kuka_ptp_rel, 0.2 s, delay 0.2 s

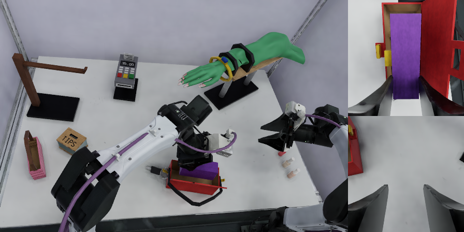R joints -25 80 65 -68 -68 -85, 283 -279 197, 44 82 -37, 89 -45 6, 50. L joints -50 98 86 -52 32 43, 199 -29 161, -15 -60 -78, -98 21 3, 36. Camera -118 200 859, 56 -21 -80, -11 -98 18

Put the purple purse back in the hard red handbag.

R: PTP_REL {A1 -0.84, A2 0.36, A3 0.85, A4 -1.66, A5 0.20, A6 -1.27}
L: PTP_REL {A1 -0.01, A2 -0.04, A3 0.13, A4 -0.12, A5 0.01, A6 0.00}
L: GRIP(0.0)
